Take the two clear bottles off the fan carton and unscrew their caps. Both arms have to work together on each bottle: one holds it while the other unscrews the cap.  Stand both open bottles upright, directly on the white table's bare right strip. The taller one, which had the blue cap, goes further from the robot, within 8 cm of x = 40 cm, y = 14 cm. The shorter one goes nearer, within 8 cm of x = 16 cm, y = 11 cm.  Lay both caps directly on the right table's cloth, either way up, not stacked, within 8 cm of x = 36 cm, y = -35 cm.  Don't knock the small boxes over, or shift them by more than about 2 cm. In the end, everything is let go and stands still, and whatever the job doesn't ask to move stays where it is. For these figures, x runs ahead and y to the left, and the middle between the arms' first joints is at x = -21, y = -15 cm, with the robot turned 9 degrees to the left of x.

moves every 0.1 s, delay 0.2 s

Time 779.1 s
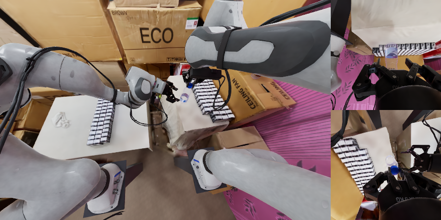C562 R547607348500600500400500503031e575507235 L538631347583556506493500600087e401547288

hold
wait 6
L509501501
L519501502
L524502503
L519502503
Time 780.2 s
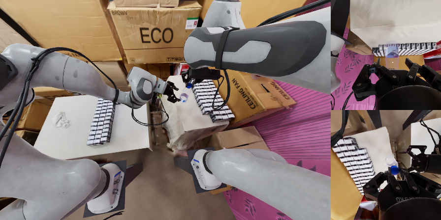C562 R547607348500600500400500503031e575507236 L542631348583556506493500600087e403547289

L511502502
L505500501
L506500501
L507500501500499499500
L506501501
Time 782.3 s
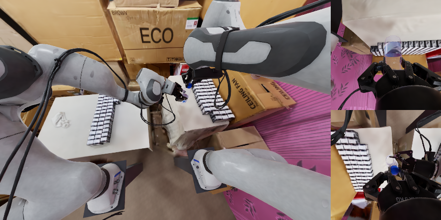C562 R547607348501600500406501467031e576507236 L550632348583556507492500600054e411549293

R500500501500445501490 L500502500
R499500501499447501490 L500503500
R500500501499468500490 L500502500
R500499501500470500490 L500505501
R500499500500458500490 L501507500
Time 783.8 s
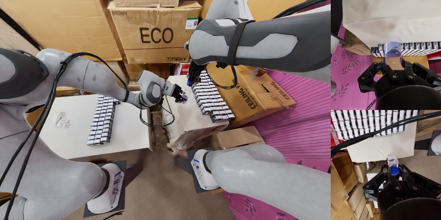C562 R547600349499600501506501400031e582507239 L549635348583556507492500600054e408552293

R508502522 L465497512
R508503521 L467496512500498500490
R504501511 L482497508
R505501512 L480500508
R506501515 L475501510500498500490
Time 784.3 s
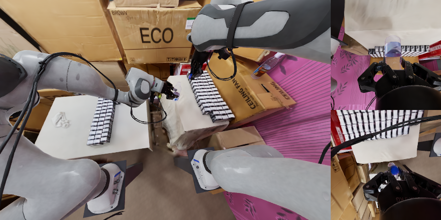C562 R550600361499600500506500400031e580507247 L533635355583555509489500599054e398552289

R509502523 L463501515500497500490
R508506523 L461503513500498500490
R507505521 L467503512500498500490
R507505520 L469505513500498500490
R507509519 L468507513500498500490e480511491
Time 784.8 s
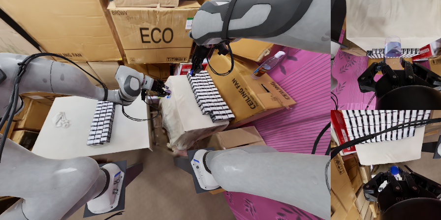C562 R553601371499600500506500400031e579508256 L517636360582556513485500599054e388553284

R506514517 L467509514500498500490e479513491
R505516516 L467510514500497499490
R505517513 L468511513
R504519510 L469511513500498500490
R503522508 L468513514500498500490
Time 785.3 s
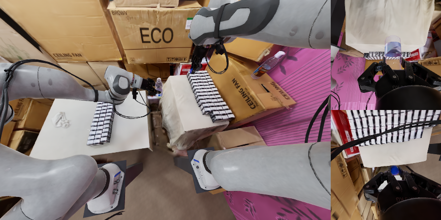C562 R556608381500600500506500400031e577510266 L501641367582555516481500598054e379558280

R502523505 L469515513500497500490
R502523502 L470517512
R501524501 L470517512500498500490
R501524500 L470517513
R501525499 L471519512500498500490
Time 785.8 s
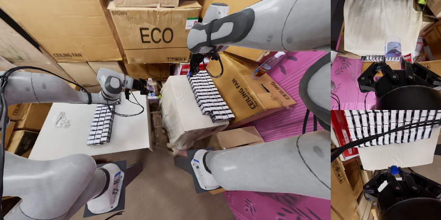C562 R557620384500600500507500400031e576512273 L485649373581555519477500597054e373563277

R500524498 L472520512500497500490
R500523498 L473521512
R500524498 L473521512500498500490
R500524498 L471522512500498500490
R500524498 L472522512500497500490
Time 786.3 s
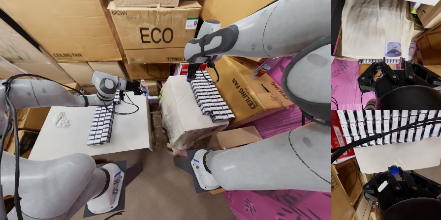C562 R558633384500600500507500400031e575514279 L471659378580555522474500597054e369570275

R500524499 L472522511
R500524498 L472522512500498500490
R500514498 L483513508
R499514498 L483513507500498500490e495515497
R499517498 L479517509e495517497
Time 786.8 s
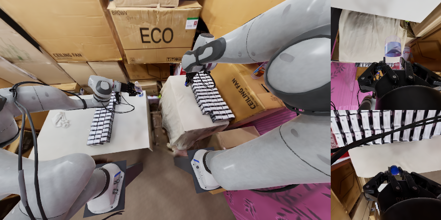C562 R558645384500600500507500400031e574518285 L458670383580555525471500596054e367578274

R500526498 L469524512500497500490
R500527499 L473528509
R500523499 L479527509500498501490
R499523498 L480529510500498501490
R500524498 L483532509500497500490
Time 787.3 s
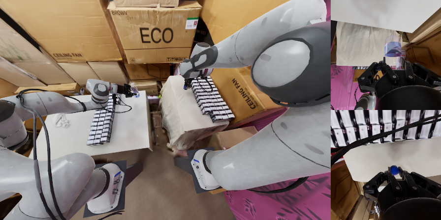C562 R558656384500600500507500400031e573521290 L447681387579555527467500595054e365587273

R500523499 L487532505
R500518499 L491528504500498500490
R499514499 L492521505
R499509499 L494517504
R499506499 L496516502500499501490e506502507
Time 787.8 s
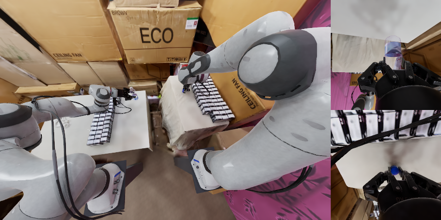C562 R558667384500600500507500400031e572525296 L441695389578555530464500593054e367596275

R500504498 L497513501e505499507
R500503498 L497510502
R500504498 L497508502
R499503498 L496509501499498500490
R499503498 L497509501
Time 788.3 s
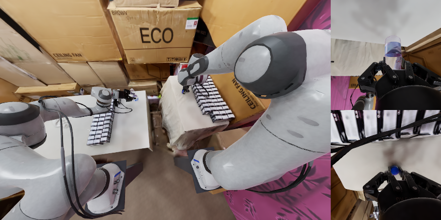C562 R558669384500600500507500400031e572527297 L441701390577555531464499593054e369598277

R500503499 L497508502e504499505
R500502499 L496506502e505495506
L497503502
L497501501
R499500498 L496502500
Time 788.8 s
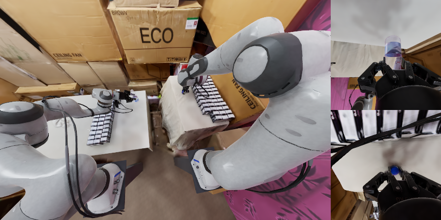C562 R558671384500600500507500400031e572527298 L441703390577555531463500593054e370599278

R500500498 L497501500
hold
hold
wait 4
R500500500500500500518 L499502500
R500500500500500500518 L499504500
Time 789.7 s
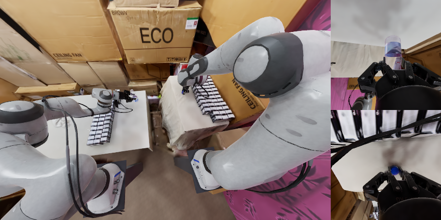C562 R558671384500600499507499400031e572527298 L440704390577555532462500593054e370598278

R500500500500500500518 L500504500
R500500500500500500509 L501504500
L501504500
L500505500e504496505
L500504501e505495506
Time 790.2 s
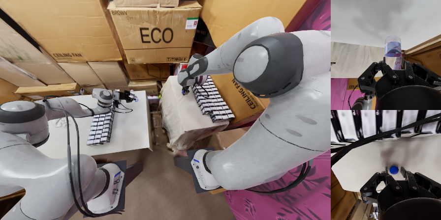C562 R558671384500600499507499400048e572527298 L440705390577556531462500593054e371598279

L500500500
hold
hold
hold
hold
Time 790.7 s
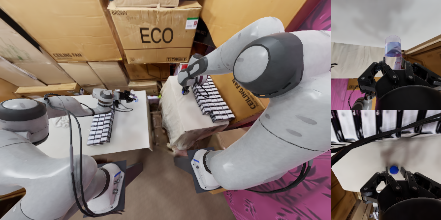C562 R558671384500600499507499400048e572527298 L440705390577555531462500593054e372597280

hold
hold
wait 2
R500488500 L500500500500500499533
R500476500 L500500500500500499533
R501465499 L501500500500500499533
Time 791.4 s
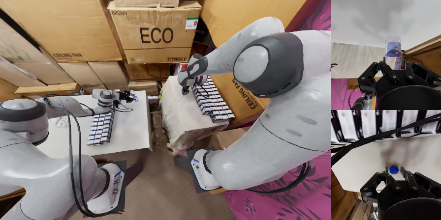C562 R557670384500600500507500400048e572526296 L440705390577555532462500593054e372597280

R503465498 L501500502500500500525
R503467498 L501499502500500500516e504495505
R502479498 L500500501500500500507e504493505
R505478496500504500500 L494496498
R508475496500509499500 L488492496
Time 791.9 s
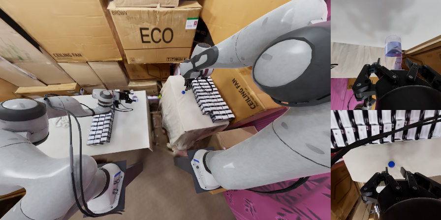C562 R558652383499600499507499400048e574519287 L440705390577555532462500593087e371596280

R511465495500510499500 L485490492
R506476496500506499500 L491493493
R512474493500509499500 L484483490
R520464490501514499500 L472471486
R527447485501516499500 L473454478
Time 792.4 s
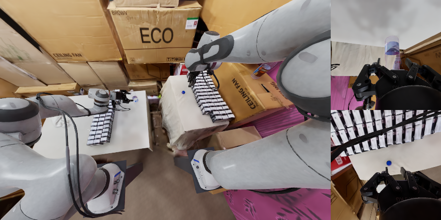C562 R562639381500600500490499400048e577514276 L434701388577555532462500593087e368589276

R526447483500516499500 L485449476
R525456486500516499508 L507451481500502500500
R525457488500516499508 L515453485500503500500
R526453486500516499506 L518452485499503500500
R525451486500516499500 L516452482499502500500
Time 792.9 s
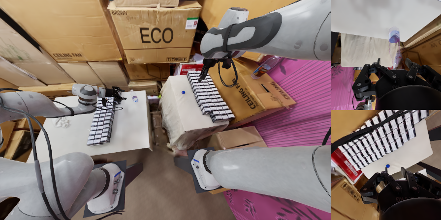C562 R576612374500600501460501408057e581508259 L429676378578555529465500594087e362572266

R525453487501516499500 L522456480500502500500e500470480
R525454487500516498500 L529459480500503500500e501475482
R527454487500516498500 L535466481500503500500
R528454489500516499500 L537470482499502500500
R527463491500513499500 L535478485499501500500
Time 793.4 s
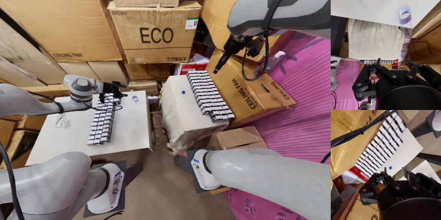C562 R589587366502600501435502424057e584507246 L442653369580555524471500596087e363557259

R523471492500510499500 L530485487500501500500
R520475495500510499500 L526488488500502500500
R514483496500507499500 L516492492
R516482496500507499500 L518493492
R520480496500509499500 L524493490500501500500
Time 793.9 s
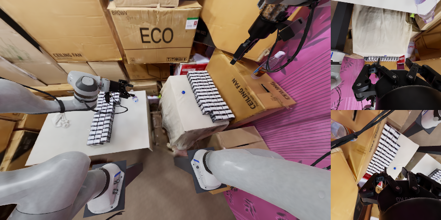C562 R601570362503600502421503439057e584507242 L458644363581555521475500597087e366550257

R527473495500510500500 L533491488
R518482497500507500500 L520494494
R517487499500507499500 L519495493499501500500
R523486499500509499500 L523494490
R532478497500510500500 L532492488499502500500
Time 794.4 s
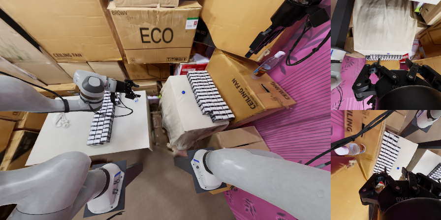C562 R610561360503600502413504451057e585507242 L469640359581555520477500597087e369547259

R520484498500507500500 L521495493
R518489502499507499500 L519496493500501501500e504499505
R525488503500510499500 L522494491e503500505
R535482501500511500500 L532492488500501500500
R522487500500506500500 L521496493
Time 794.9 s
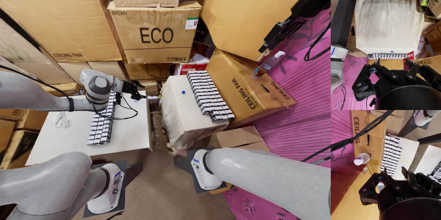C562 R623553360505600502406505466057e586507246 L483636354582555517480500598087e372546262

R519492505499506499500 L519496494499501500500
R527494509500509499500 L523495492499502500500
R537492509500511500500 L533492489
R523494506500507500500 L522496494
R519498509500503500500 L519499495499501501500
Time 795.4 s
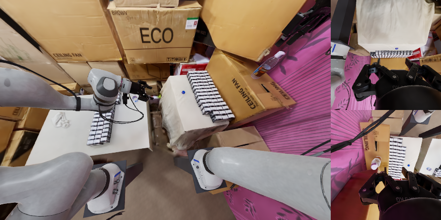C562 R639548361505600502402505482057e588508254 L497632350583554514484500599087e375545266

R525500513500502499500 L523498494
R537502516 L534496494500502500500
R523501512 L524499497
R511507507 L521502499499501501500
R508514504 L524502499
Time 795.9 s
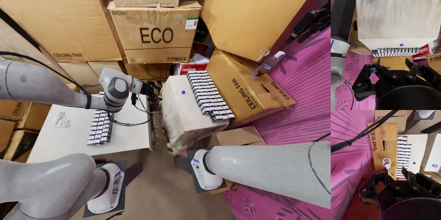C562 R651548367505600501401505485057e591510264 L511629347583554512486499599087e383544273

R514521506 L537500498499502501500
R510514505 L538503500
R503502503 L529505502500501501500e521505519
R499497500 L522505503500501500500e515506515
L518504502499501500500
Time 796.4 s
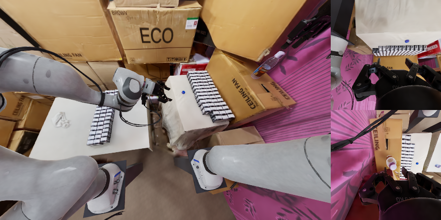C562 R655554369505600501401505484057e593511267 L527629346583555509489499599087e392544281

L512504502
L511503501
L509504501500501501500
L509504501
L508503501
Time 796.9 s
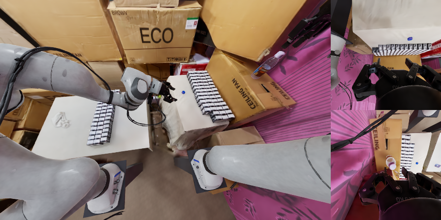C562 R655554369505600501401505485057e592510266 L534630347583555508491500600087e398546286

L506503500
L506503500
L507503501
L506503501
L503503501
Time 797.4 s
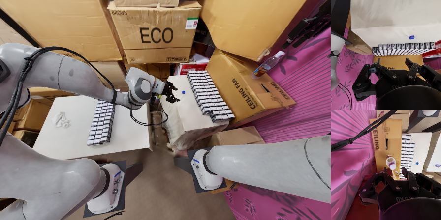C562 R655554369505600501401505485057e592511266 L538630347583555507492500600087e401546287

L500503501
L499502500
L500502500
L500502499
hold
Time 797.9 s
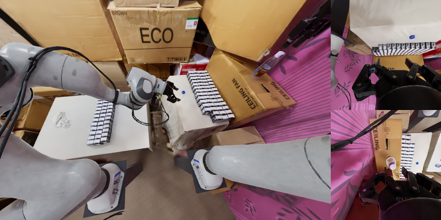C562 R655554369505600501401505485057e592511266 L539631348583555507491500600087e402546288

hold
hold
hold
R501508500500501500500
R502514501
R502513501
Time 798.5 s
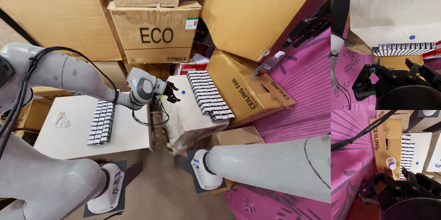C562 R655555369505600501401505485057e592510266 L539631347583555507491500600087e402546288

R500509500
R499507499
R500509499
R501509500
R500505499
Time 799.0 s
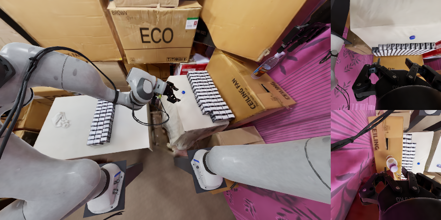C562 R655561369505600501401505486057e592510266 L539631347583555507491500600087e402546288

R499505499
R499506499500501501500
R500507500
R500504500500500500460
R500501500501500500460
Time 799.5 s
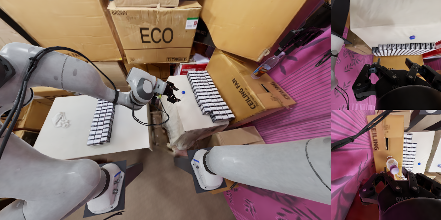C562 R656564369505600500401505487057e592510265 L539631347583555507491500600087e402546288

R499500499500500500460
R499500499500500500460
R499500500500500500468
R499500500500500500470
R500500500500500500470
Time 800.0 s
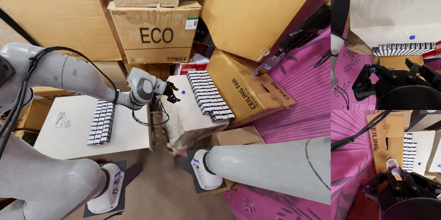C562 R656564369505600501401505487031e592510265 L539631347583555507491500600087e402546288

R500500500500500500470
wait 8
R499489500
R499478499
R486475497
R474482497
R470489497
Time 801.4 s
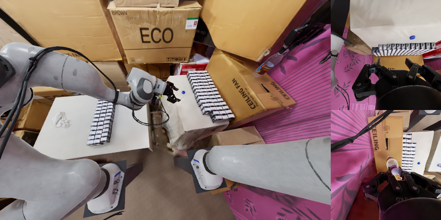C562 R654557368505600501401505487031e592510264 L539631347583555507491500600087e402546288

R470493495
R469499493500501501490
R465502494
R480501496
R481500496500501500490
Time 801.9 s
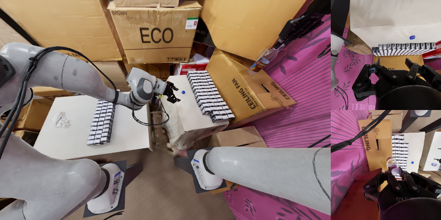C562 R636554366504600500401504487031e589508258 L539631347583555507491500600087e402546288

R474501495
R462500494500501501490
R478499495
R483503494500501500490
R475507495500502500490
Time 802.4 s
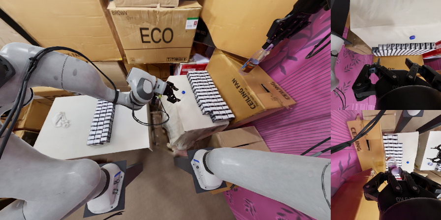C562 R623553363504600501401504489031e586507250 L539631347583555507491500600087e402546288

R462508494
R479503495
R485509496501501501490
R479514497
R467518494500501501490
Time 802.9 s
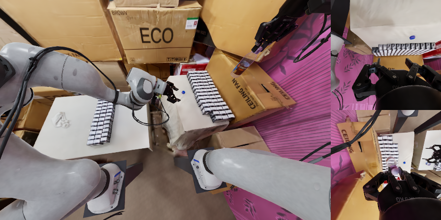C562 R612557361503600500400503491031e584507244 L539631347583555507491500600087e402546288

R480509496
R485511497
R480517497501502501490
R469524495
R482513496
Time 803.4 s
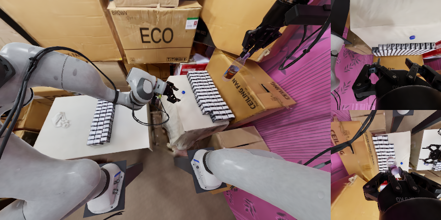C562 R599565359502600500400502493031e583507240 L539631347583555507491500600087e402546288

R486512497
R481517497500502501490
R471526495
R483515497
R486512497
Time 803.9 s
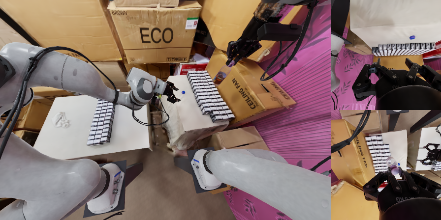C562 R587575356503600500400503495031e582507236 L539631347583555507491500600087e402546288

R481517496500501502490
R472526495500502501490
R484515498
R485512498
R480517496500501501490
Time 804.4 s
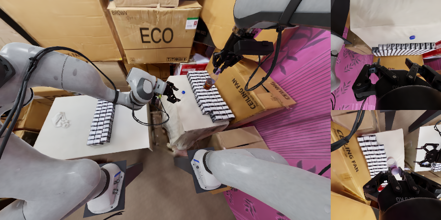C562 R577584354502600500400502497031e582507234 L539631347583555507491500600087e402546288

R472526495
R483515498
R485512498501502502490
R480517497
R472526495
